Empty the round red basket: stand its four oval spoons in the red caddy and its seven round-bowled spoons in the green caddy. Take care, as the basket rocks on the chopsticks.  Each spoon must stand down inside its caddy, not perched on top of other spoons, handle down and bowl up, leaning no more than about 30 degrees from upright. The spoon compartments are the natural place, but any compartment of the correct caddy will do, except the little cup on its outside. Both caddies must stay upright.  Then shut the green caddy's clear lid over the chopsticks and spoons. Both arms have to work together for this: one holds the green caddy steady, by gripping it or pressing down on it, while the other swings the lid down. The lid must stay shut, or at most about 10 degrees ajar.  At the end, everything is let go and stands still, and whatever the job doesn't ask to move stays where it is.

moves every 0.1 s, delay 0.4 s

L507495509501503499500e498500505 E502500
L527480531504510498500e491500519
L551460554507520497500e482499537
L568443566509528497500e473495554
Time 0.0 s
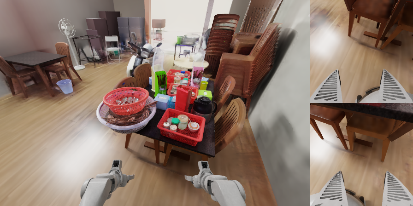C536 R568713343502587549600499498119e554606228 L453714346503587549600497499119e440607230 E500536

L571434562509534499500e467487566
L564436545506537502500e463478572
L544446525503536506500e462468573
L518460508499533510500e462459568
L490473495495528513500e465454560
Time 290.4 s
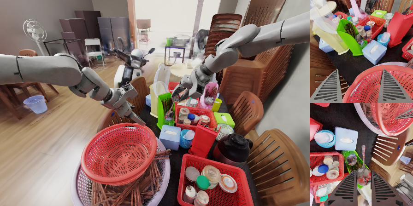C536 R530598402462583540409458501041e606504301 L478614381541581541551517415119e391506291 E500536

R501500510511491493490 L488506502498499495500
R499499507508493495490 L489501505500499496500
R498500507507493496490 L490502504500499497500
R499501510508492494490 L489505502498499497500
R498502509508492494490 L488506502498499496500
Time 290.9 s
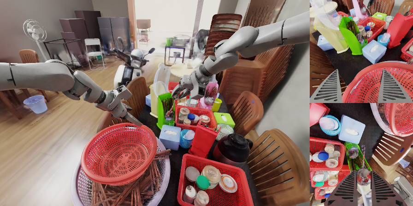C536 R531597406465580548406469483041e606503301 L474616382546579539553511416119e388509288 E500536

R497503507507493495490 L489505502499499497500
R497504506506494496490 L490505501499499497500
R497504506505495497490 L492504501
R497504505505496497490 L492505501499499498500e501498500
R497505504504496497490 L493504500e501497501
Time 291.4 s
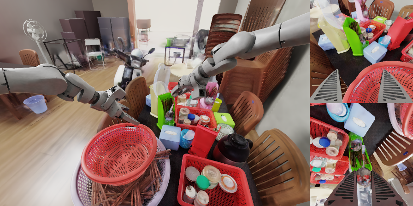C536 R530596411465576554407481468041e606502301 L470617384551577539554507416119e387510286 E500536

R498504503503497497490 L496497504500499498500
R499504503503497498490 L497498503
R499504504503497498490 L496502500
R498505502502497498490e496498502 L496503499499500498500
R498504502502498498490 L496503500
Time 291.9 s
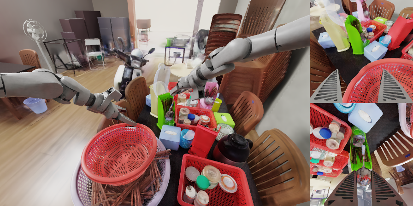C536 R529597414465573558409489459041e605503302 L467619384554575539555504417119e386511285 E500536

R498500504502498498490 L495503501
R499500504502498498490 L496503500
R500501503502498498490 L496503499
R500503502 L496503499499499499500e502495502
R499503501502498499490 L496503500e502494502
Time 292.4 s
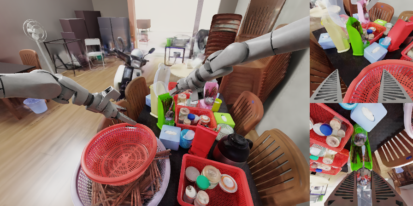C536 R528598416465572560410493456041e604503302 L466619385555574538555502417119e386511285 E500536

R499503502 L498495505
R499503501501498499490 L498497503
R499503501 L497500501
R499503502502498498490 L497501501500500499500
R499503502502498498490 L497501500
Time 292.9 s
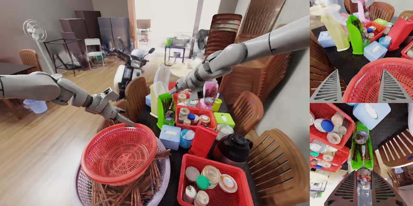C536 R528598417465571561411496454041e603503303 L465620384556574538556500417119e387510285 E500536

R499504501 L496503499
R500504501501499499490 L496503500499500499500e502496503
R500503502 L496502500e503495503
R501502501 L499496503
R501502500 L500497502
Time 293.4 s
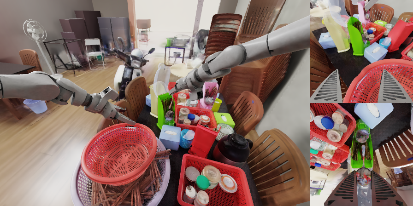C536 R527598418465570562412498452041e603503303 L465619385557573538556500417119e387510285 E500536

hold
hold
hold
hold
hold
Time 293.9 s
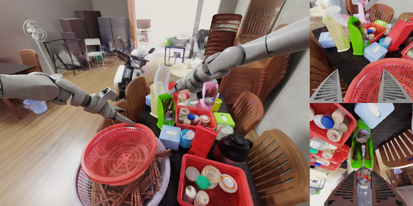C536 R527599419465570562413499451041e603504304 L464620385557573537555499417119e387509286 E500536

hold
R498506502
R497511505500499499490
R496513507
R495512508500500499490
R494512508
R494510507500500499490
R496511504499500499490
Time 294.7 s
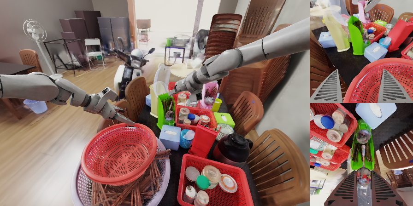C536 R527602420465570562413500451041e601505305 L463620385557573537556499417119e387509286 E500536

R496512503
R497515501498500500490
R496515501
R496514502498500500490
R496515502
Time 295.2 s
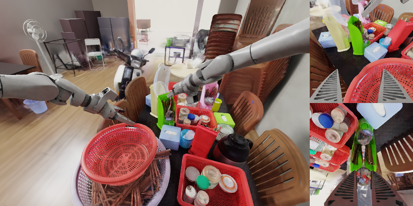C536 R526608423467571562413502451041e598509308 L463620385557573537556499417119e387509286 E500536

R497515501498500499490
R497510500
R497510500
R497512501
R497514501499501500490
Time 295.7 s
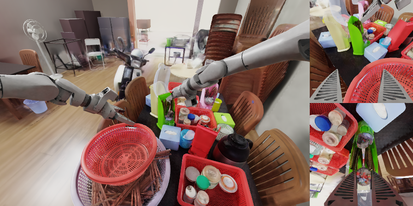C536 R525615424467573560413502450041e595513311 L463620385557573537556499417119e387509286 E500536

R497514501
R497514502499500500490
R498515502
R497515501498500500490
R498511500e492504503
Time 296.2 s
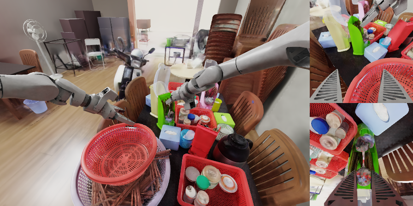C536 R524621424468574559413502450041e592516313 L463620385557573537556499417119e387509286 E500536

R499511499
R500513499501501501490
R501516498
R502518497501500501490
R504518497
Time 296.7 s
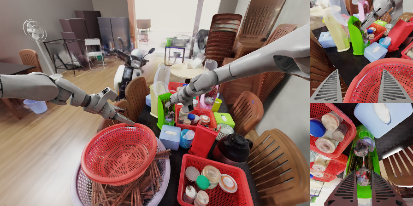C536 R524628425468575558413502450041e590521314 L463620385557573537556499417119e387509286 E500536

R504518496501501501490
R504518497
R503513498
R503506500501500500514
R502501501501500500514
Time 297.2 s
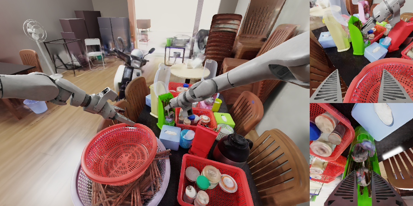C536 R523634425467573559413501450041e590525314 L463620385557573537556499417119e387509286 E500536

R502500501500501500513
R501500500500501500505
hold
hold
hold
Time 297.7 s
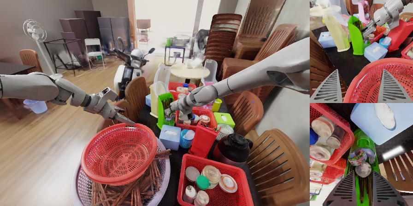C536 R524638424466572560413501450051e591528314 L463620385557573537556499417119e387509286 E500536

hold
hold
R502495497
R504491493
R506487493
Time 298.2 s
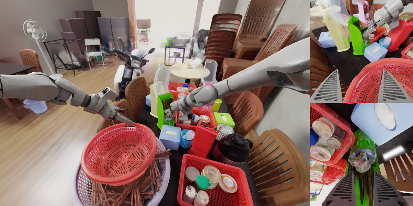C536 R524639424467572561413501451053e591528314 L463620385557573537556499417119e387509286 E500536

R507486494
R507486494
R507486493
R507486493
R506486494
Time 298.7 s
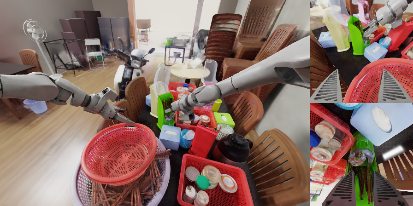C536 R525636421466572560413500451053e594524313 L463620385557573537556499417119e387509286 E500536

R505490497
R505490497
R506488495
R506486494e505484495
R506486493e504483495
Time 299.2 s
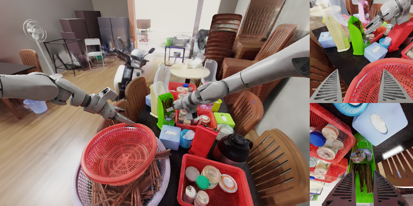C536 R527630417466572560413500451053e598519310 L463620385557573537556499417119e387509286 E500536

R504484494
R504484494
R506486494
R506487494
R505491496
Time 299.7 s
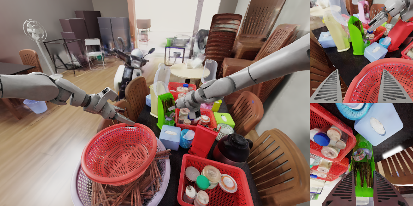C536 R530625413467572560413501451053e600513308 L463620385557573537556499417119e387509286 E500536

R500491499499502501507
R496490501497504503507
R492487503496505505500
R492487504497506505500
R494490503498504504500
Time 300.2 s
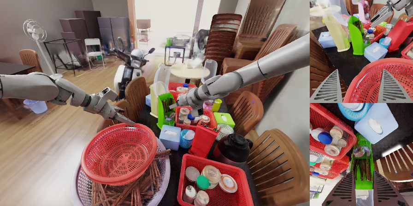C536 R531619411466572561413500451054e603508305 L463620385557573537556499417119e387509286 E500536

R494490502498504504500
R493489502497505505500
R492487504497506505500
R493487504496506504500
R495489503497504503500
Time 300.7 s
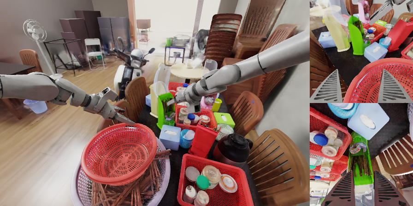C536 R527614412466573560409491459059e602507305 L463620385557573537556499417119e387509286 E500536

R494489503498504503500
R493489503497505505500
R492487504497506505500
R493487504497506505500
R494490503498504504500
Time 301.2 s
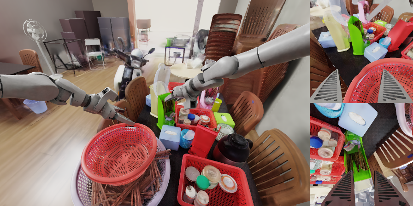C536 R523609413465573559407481469059e602507305 L463620385557573537556499417119e387509286 E500536

R494490503498504504500
R494489503497506504500
R492488503496506505500
R492488503497505505500
R494491502498504503500
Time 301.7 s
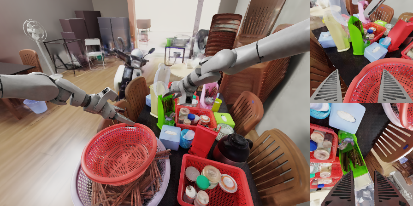C536 R519604414464573559407472478059e601506306 L463620385557573537556499417119e387509286 E500536

R494492502497504504500
R492489503497505505500
R492489503497506505500
R491489503497506505500
R494491503498504504500
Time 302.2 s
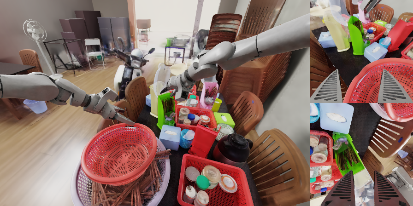C536 R516598416464573558408463489059e600506307 L463620385557573537556499417119e387509286 E500536

R494491503497504504500
R493489503497506504500e494496502
R491488503497506505500
R490486504497506505500
R493489504498504504500
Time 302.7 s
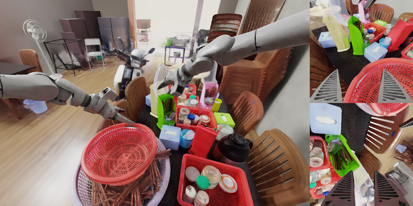C536 R512593417463573558411455499059e598506307 L463620385557573537556499417119e387509286 E500536

R494490504498504504500
R493490504497505504500
R491488504497506505500
R491488504497506505500
R494491503498505504500
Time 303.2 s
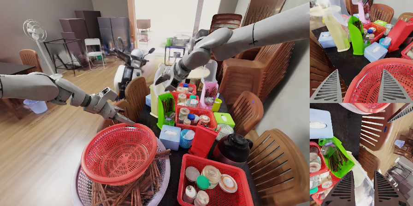C536 R508588418462573557415448510059e596505308 L463620385557573537556499417119e387509286 E500536

R494491503498505504500
R492490503497505505500
R491488503497505505500
R492488504497506505500
R493491503498505504500
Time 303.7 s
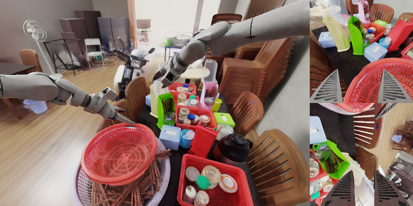C536 R505583419461573557421442521059e595505309 L463620385557573537556499417119e387509286 E500536

R493491503498505504500
R492490503497505504500
R491488504496506505500
R492488504497506505500
R494492503498505504500
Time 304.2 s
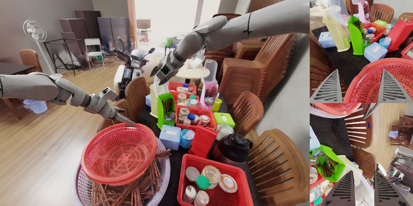C536 R501577420460572557429437531059e593505310 L463620385557573537556499417119e387509286 E500536

R494492503498505504500
R492490503497505505500
R491488504497506505500
R491488504497506505500
R493491503497504504500
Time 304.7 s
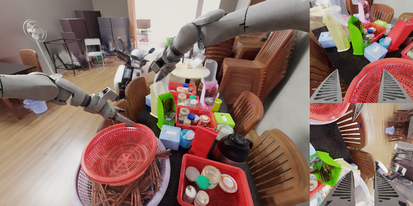C536 R497572421460572557438433541059e590504311 L463620385557573537556499417119e387509286 E500536

R494491503497504504500
R492490503497506505500
R491488504497506505500
R492489504497506505500
R494492503498505504500
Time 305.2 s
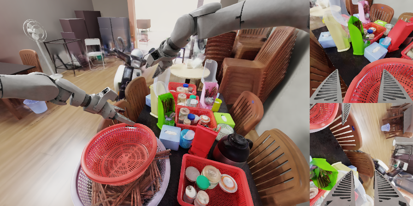C536 R493567423459571557448431549059e587504312 L463620385557573537556499417119e387509286 E500536

R497497501
hold
hold
R498499500
R498499500
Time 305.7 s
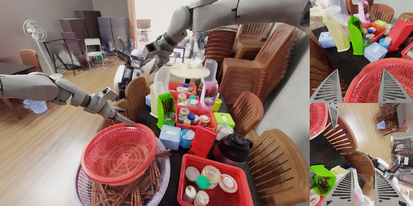C536 R490562424458571557458429557059e584504314 L463620385557573537556499417119e387509286 E500536

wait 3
B506501496
B510501491
B515501488
B519501485
B520501485
B521501485
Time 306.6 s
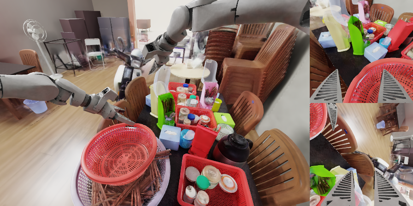C536 R490562424458571557459429557059e584504314 L464620385557573537555499417119e387509287 E500536

B521500485
B522500484
B522499484
B522499484
B522499485
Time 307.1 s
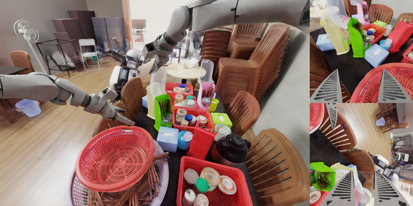C537 R492565428458571557459429557059e586507317 L466623389557573537555499417119e389512290 E500536

B522499485
B522500485
B522500484
B522500484
B521499484
